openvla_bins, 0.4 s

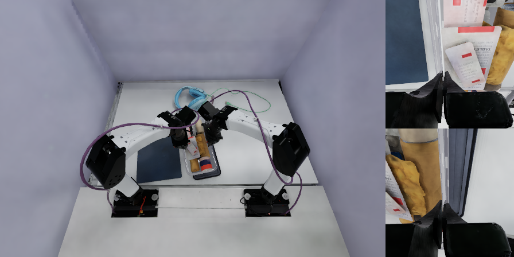R 82 75 827, -18 36 92, 97 -11 23, 2. L -46 89 815, 9 31 95, 97 -24 -2, 2. Camera 846, 0 -51 -86

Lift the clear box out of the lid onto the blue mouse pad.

89 131 129 127 129 128 0 89 130 128 128 128 129 0
